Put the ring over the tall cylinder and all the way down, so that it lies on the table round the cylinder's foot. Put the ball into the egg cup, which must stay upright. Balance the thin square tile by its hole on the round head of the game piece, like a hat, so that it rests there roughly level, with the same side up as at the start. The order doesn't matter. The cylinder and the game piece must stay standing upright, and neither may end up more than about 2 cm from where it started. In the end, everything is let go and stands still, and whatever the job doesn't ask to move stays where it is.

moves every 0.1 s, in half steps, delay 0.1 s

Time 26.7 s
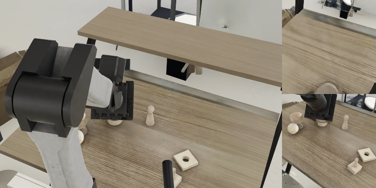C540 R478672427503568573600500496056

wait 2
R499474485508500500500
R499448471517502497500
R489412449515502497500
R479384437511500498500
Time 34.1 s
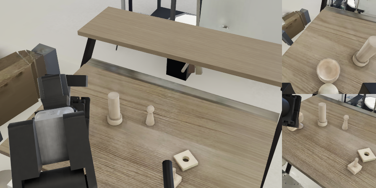C540 R455665407501562578600502497036

R503446486498500498490
R506442503496500497490
R506460513
R506484511
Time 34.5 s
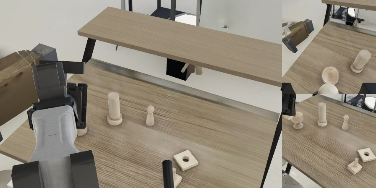C540 R454652407499557582600504498036

R507508507493500497490
R507514507493498497490
R506504513
R503498515
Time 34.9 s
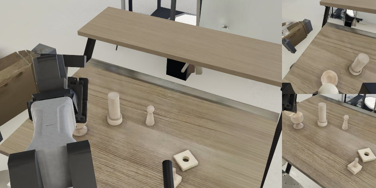C540 R455652408501559581600503496036

R500494512
R498494510
R497494507
R497494507
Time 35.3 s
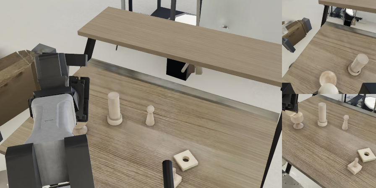C540 R456652409501560580600503496036

R497494507
R498494508
R498494508
R499494506
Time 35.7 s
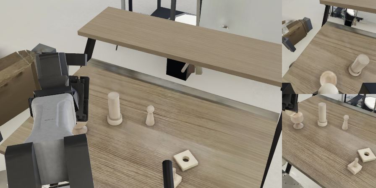C540 R455652409500560580600502498036

R497494506
R499496506
R499496504
hold
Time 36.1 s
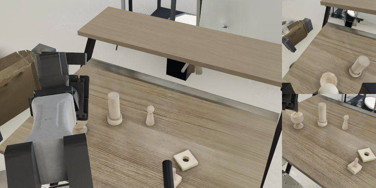C540 R455652410500559581600502498036

hold
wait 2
R500506508498502500490
R501510518494502499490
R501512529492504498490
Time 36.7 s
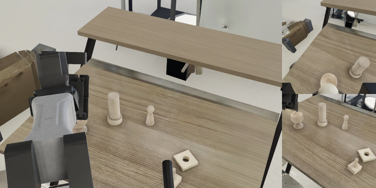C540 R455652411500559580600502498036

R502508533494504499490
R504508531494504499490
R505508527494504499490
R503508519
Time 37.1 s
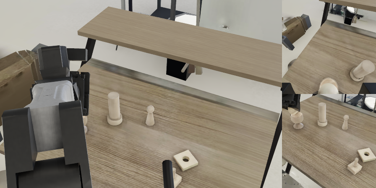C540 R455654415502564577600501497036

R502510511496502499490
R501514506494500499490
R501518506492500498490
R501514504494500499490
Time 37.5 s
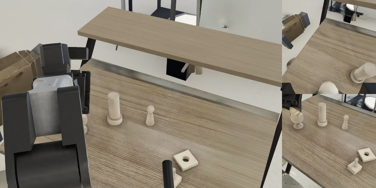C540 R455656417503566575600500496036

R502514502494500499490
R502514502494500499490
R502512502
R502508500
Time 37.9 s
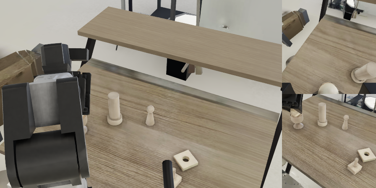C540 R455658417503568573600500496036

hold
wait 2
R500500500500500500520
R500500500500500500520
R500500500500500500520
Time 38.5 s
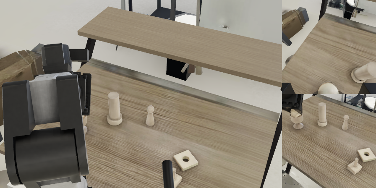C540 R455659418503569573600500496045

hold
hold
hold
hold
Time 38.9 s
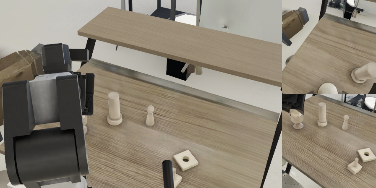C540 R455659418503569573600500496056

R507482487508506502500
R513464474515512505500
R540462459511524506500
R566480443499534506500
R569518440483534503500
R574542433473536505508
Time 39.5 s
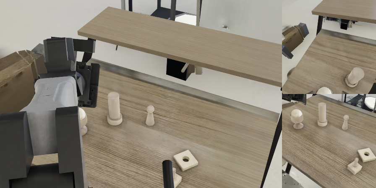C540 R460648417507559581599505488056

R576542433473538505508
R569534440477534506505
R564528441478532506500
R566524441480534508500
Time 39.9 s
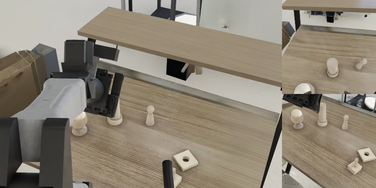C540 R473651412520565573595505470065

R556518450482530509500
R556514452484530509500
R556510454486530511500
R547510458488526510500
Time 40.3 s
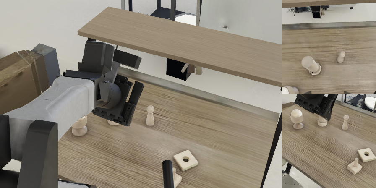C540 R484652407531569565588504454064

R551516455484528511500
R553520455481528513500
R545520458484526511500
R551518455484528511500
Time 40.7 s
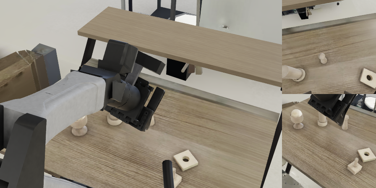C540 R496652402539572557579505439064

R551518455484528511500
R544516462484524511500
R551516459484528509500
R547516458484526511500
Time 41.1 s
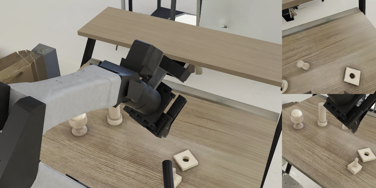C540 R506653398545576547568505427064

R544516460484526509500
R540520461486526510500
R527522464486522510500
R525522466486522510500
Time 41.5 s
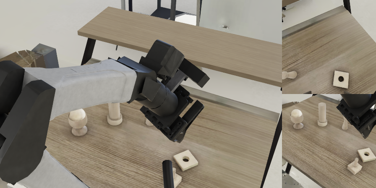C540 R515654395549578538558504419064

R520520469488520508500
R516516470489518506500
R509514473489516504500
R505518476489514504500
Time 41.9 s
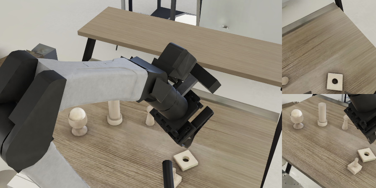C540 R519655393549581533552503415064

R500522478491514504500
R502524480491514504500
R502526478491514502500
R504528480491514502500
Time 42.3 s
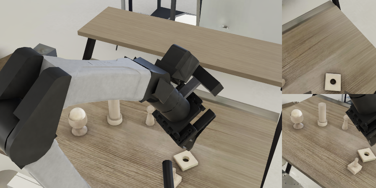C540 R520657392549582531550502414064

R501522482492512500500
R501520482492512500500
R499518482494510501500
R499516484494508501500
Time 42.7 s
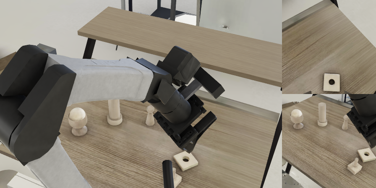C540 R521658392549582528548501412064

R497516483494508501500
R497516483494508501500
R497516485496508501500
R494516487495506503500
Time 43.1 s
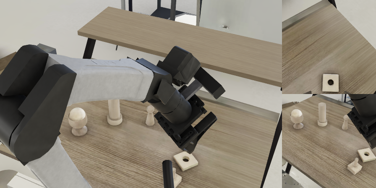C540 R521658391550582527547500412064

R494514491
R497508495
R496502497
R496502497
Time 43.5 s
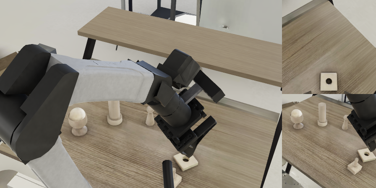C540 R521660390550583524544499410064

R496502497
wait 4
R514510511510498492500
R530520522518498483500
R532516524518498481500
R531514528518496483500
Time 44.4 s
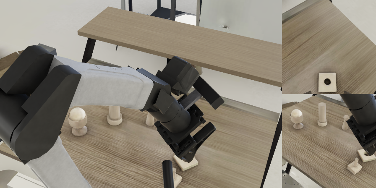C540 R521664389552582525543500410064

R533512531515494487500
R526516525510494490500
R515518517503494496500
R508514514500494498500
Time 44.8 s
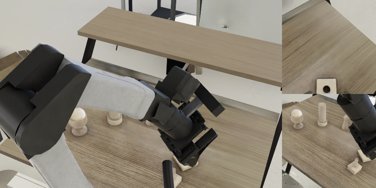C540 R524668390555579527542501409064

R506510511500494500500
R502510509500494502500
R500510508497494504500
R502506509
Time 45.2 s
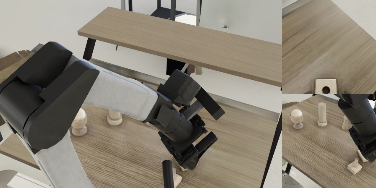C540 R524671390553581525543500410064

R504506509
R504506511500494502500
R504504511
R506500513
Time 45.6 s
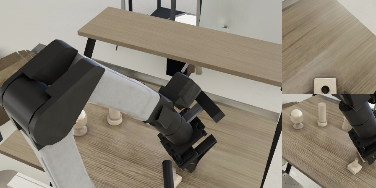C540 R523673389551582523543499410064

R508494514502494498500
R508492514503494496500
R509490516503494496500
R507490516503494496500
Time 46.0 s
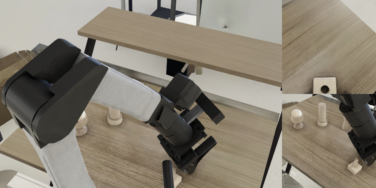C540 R523674389551583523543499410064

R507490516505496497500
R510490514505496497500
R510490514
R508490512
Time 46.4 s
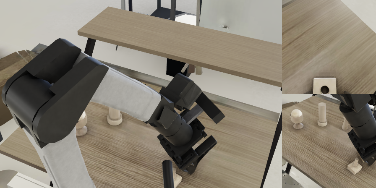C540 R523674389551583523544498410064

R506492511
R503496507
hold
hold
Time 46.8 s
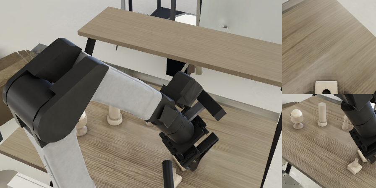C540 R524673391552582525544499410064

hold
hold
R498500498500502502460
R498500498500502502460
R498500498500500502460
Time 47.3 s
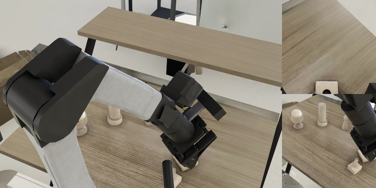C540 R524672391552582525545499411046

R496502497498500502460
R496502497498500502460
R496502497498500502460
R494480501505496495490
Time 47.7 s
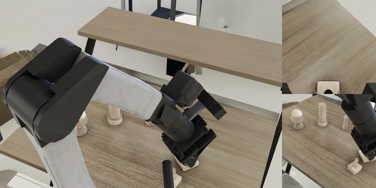C540 R524672391552582526545499411042

R488458508510490488490
R463436532510482488490
R439426553508474491490
R423442563500472500490
R428452556496476501490
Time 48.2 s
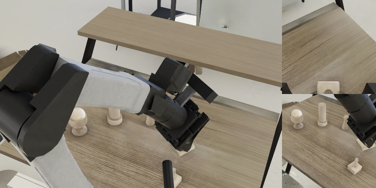C540 R520663399553576536554502416042

R439460541496486501490
R441464533494488501490
R445466532494490501490
R451468531494492501490
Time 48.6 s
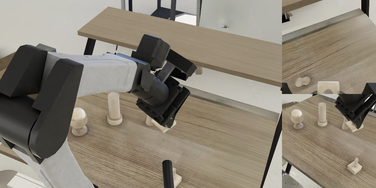C540 R509656410546577545566503425042

R466480516494496501490
R472494509492498500490
R475502503490498500490
R474502507490496500490
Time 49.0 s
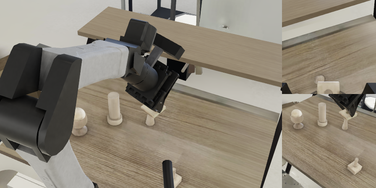C540 R503651416543576548571504430042

R478498510494496499490
R484496507494498497490
R490498500494500497490
R493506497494500499490
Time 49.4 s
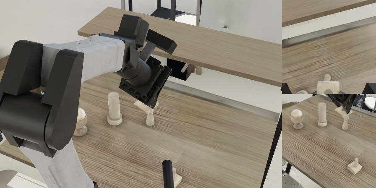C540 R500650419540577550575504434042

R495514495494500499490
R495520495494498499490
R494524497494496499490
R494520497496496499490
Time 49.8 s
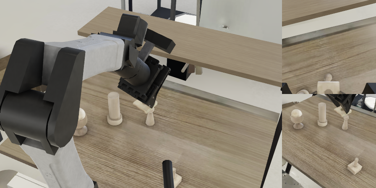C540 R499651419540577549575503434042

R494518497
R494516497
R494514497
R494514497
R494514497
R494514497
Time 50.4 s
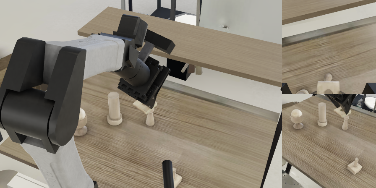C540 R499652420539578549576503435042

R497512495
R500506498
hold
hold
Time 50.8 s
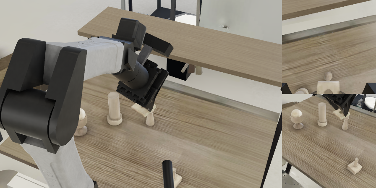C540 R498654419539578549576502435042

hold
hold
hold
R509502508498502500490
R515502517498504502490
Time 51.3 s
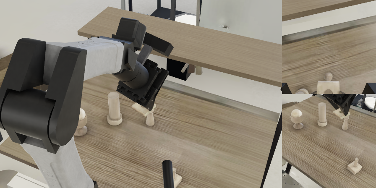C540 R498654419539578549576502436042

R520500522
R523488529500504498490
R524476533505504497490
R525474531507504497490
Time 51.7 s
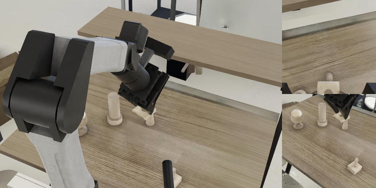C540 R499658421538581545576500435042

R526478525505506497490
R523486521502506498490
R523488519
R520488514
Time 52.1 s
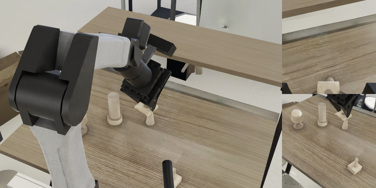C540 R500657424538581545576501435042

R517490507
R515490505
R513490505
R514490503
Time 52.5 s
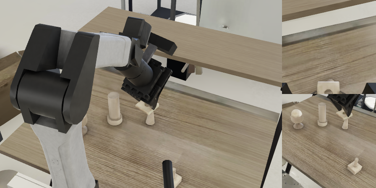C540 R501657425538580546576501435042

R514490503
R512490502
R508490502
R504490501
R502494498
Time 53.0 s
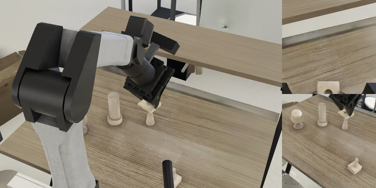C540 R502657425539580546575501434042

R501498494
R501500494
R501500494
hold
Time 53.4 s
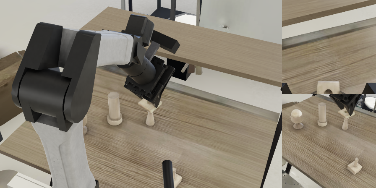C540 R502656425539580546575501434042

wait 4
R502498502
R504498503
R504502503498500502490
R502504502
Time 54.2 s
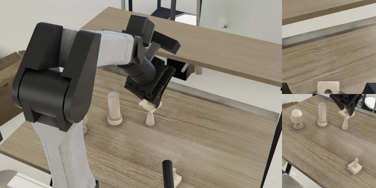C540 R503656425540580545575500433042

R500510502
R498520500493498503490
R496524499493498503490
R496524499493498503490
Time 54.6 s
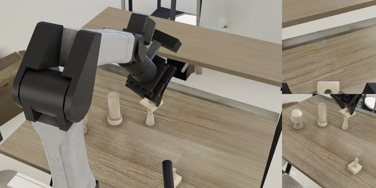C540 R503656425540580545574500433042

R496518499495498503490
R498514500
R498514500
R498512500
R496512499
R496512501
R496510501
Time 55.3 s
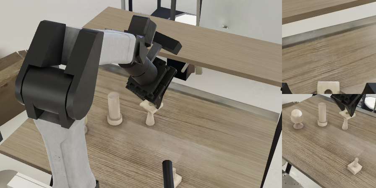C540 R503657425539581543574500433041

R496508501
R496502501
R496502501
R496502501
hold
R498500502500500500519
R498500502500500500519
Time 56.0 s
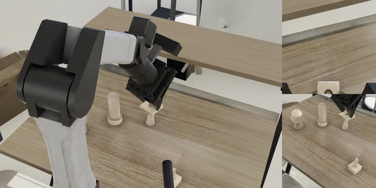C540 R503658425539582542574499433042

R498500500500500500519
hold
hold
hold
